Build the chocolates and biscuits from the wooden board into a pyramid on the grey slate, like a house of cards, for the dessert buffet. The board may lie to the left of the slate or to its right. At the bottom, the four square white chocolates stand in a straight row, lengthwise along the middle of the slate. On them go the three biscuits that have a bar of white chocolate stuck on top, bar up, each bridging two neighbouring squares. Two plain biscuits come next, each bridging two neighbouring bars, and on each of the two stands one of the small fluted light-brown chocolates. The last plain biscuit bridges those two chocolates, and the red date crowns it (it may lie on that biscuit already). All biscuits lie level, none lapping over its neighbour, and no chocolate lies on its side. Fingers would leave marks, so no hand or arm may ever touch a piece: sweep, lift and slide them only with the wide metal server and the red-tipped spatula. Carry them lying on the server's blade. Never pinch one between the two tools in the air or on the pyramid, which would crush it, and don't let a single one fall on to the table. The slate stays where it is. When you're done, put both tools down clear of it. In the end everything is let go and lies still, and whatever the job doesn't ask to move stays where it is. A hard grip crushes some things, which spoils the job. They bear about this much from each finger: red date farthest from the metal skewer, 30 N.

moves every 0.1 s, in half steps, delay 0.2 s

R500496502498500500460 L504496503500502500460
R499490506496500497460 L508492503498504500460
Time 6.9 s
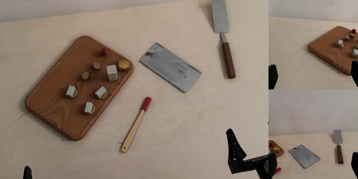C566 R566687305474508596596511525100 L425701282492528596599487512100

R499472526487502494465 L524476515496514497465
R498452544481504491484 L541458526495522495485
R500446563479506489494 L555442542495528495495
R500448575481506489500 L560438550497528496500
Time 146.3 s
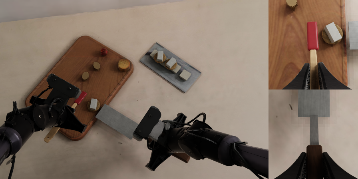C566 R514729307469592522556499583020 L455728329524587544585503448010

hold
hold
hold
hold
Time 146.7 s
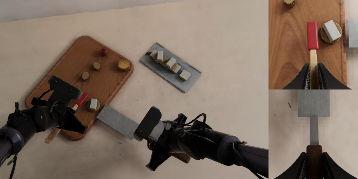C566 R514729308469593522556499583020 L455729329523587543585503447010

R500502500 L500502500
R502502500 L500506498
R502504500 L500514498
R502506500 L502520498
R502508500 L502524498
R500508502 L502524498
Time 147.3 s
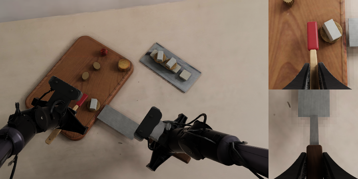C566 R514730308469593522556500583020 L455730329523587543585503447010

R500506502 L500520500
R500504500 L500516500
L500508500
hold
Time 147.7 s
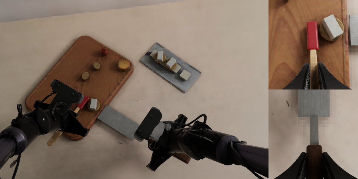C566 R514731308469593522556500583020 L455734329524587543585503447010

hold
hold
hold
hold
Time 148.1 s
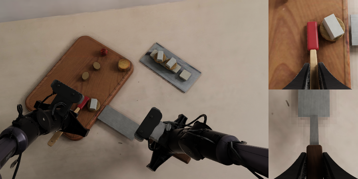C566 R514731308469593522556499583020 L455734329524587543585503447010

L502496498502502500490
L504490499
L511490495502504500490
L515492490502506500490
L524492485502508498490
L529492482502508498490
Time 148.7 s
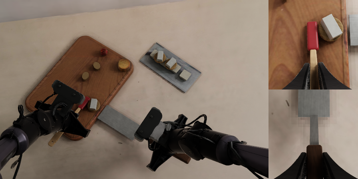C566 R514731308469593522556499583020 L456734328524587543584504446010

L526492483502508498490
L524490487502508498490
L520490489502508500490
L520490489502506500490
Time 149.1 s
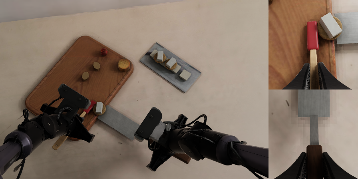C566 R514731308469593522556499583020 L460735325526587542582503443010

L520490489502506500490
L517490490502506498490
L513490494
L508490497
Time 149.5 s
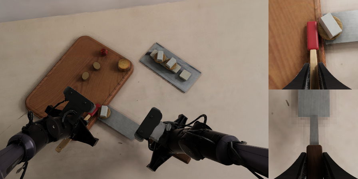C566 R514731308469593522556499583020 L464735323527587541580503440010

R498498502 L502488502
R498496502 L495488507
R498492500 L491480509502498500490
R498488500 L489474511
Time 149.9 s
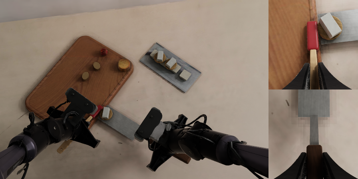C566 R514731308469593521556499583020 L464735323528587541579503439010

R498484500 L491468509
R498478502 L493464509
R497478504 L497468510
R496482503 L497476510
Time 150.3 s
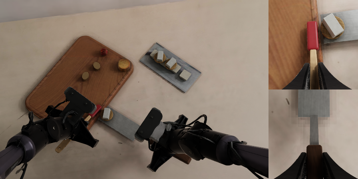C566 R515731307470593521556500583020 L463733323527587540579504439010

R496486503 L497482508
R497488504 L497484508
R497488504 L497484508
R496488503 L497484508
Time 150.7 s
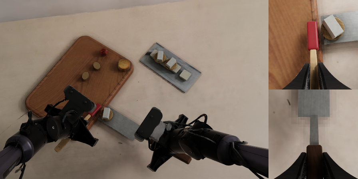C566 R515730307470593521556500583020 L463732323528587540579503439010

R497490504 L497486508
R497494504 L499492506
R500496502 L500496502
hold
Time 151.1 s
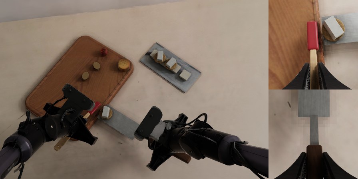C566 R514729308469593521556500583020 L463730324528587541579504439010

hold
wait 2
R500490500 L502482500
R502480500 L502464500
R511468508 L514442504
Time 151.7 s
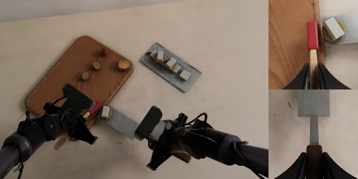C566 R514728308469593521556500583020 L463729324528587541580503440010

R520462513498502500490 L527430508
R524464513 L529434506
R536472517 L549448509500502500490
R547480522498502500490 L565460513
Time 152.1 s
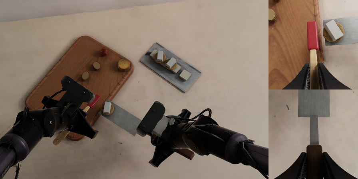C566 R517722310469593522557499582020 L465718326527586542580504440010

R555482527 L577464516500502498490
R559490528498504500490 L582482519
R561498528 L586500522
R563502531 L588510522498502500490
